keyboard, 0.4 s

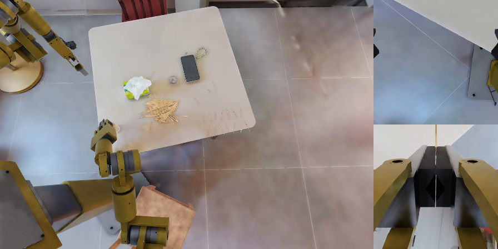R -359 814 219, -37 76 53, -70 14 -70, 0. L -499 818 496, 2 100 -1, 64 -2 -77, 90. Camera 952, 1 97 25, 100 -1 0

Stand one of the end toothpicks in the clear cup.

R> f32 w4 x1
